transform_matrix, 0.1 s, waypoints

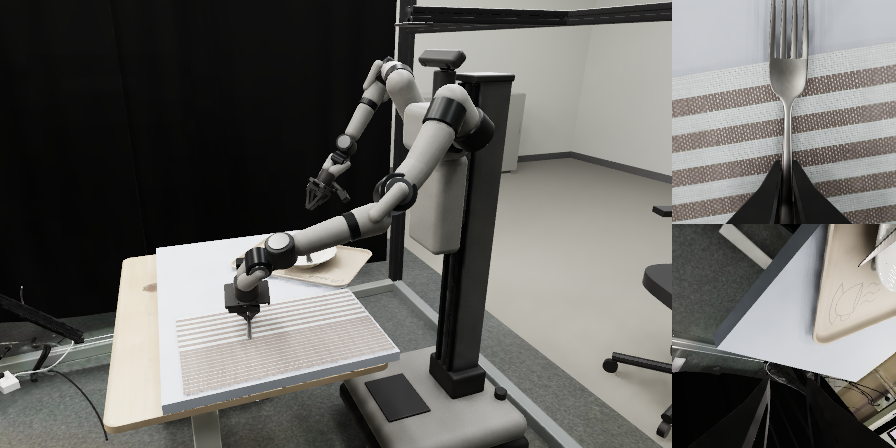R 263 -357 110, 54 5 -84, 60 68 43, 24. L 568 139 16, -6 -41 -91, -99 13 0, 7. Camera 709 1176 627, -31 -89 -34, -94 33 0
right matrix: -0.591 0.598 0.542 0.263 0.733 0.678 0.050 -0.357 -0.338 0.427 -0.839 0.110; gripper: 0.024
left matrix: -0.122 -0.991 -0.055 0.568 -0.904 0.134 -0.405 0.139 0.409 0.000 -0.913 0.016; gripper: 0.007

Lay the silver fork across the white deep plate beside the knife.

right matrix: -0.591 0.596 0.544 0.263 0.732 0.679 0.051 -0.358 -0.339 0.428 -0.837 0.110
left matrix: -0.107 -0.993 -0.059 0.568 -0.907 0.122 -0.402 0.143 0.406 0.010 -0.914 0.016; gripper: 0.000
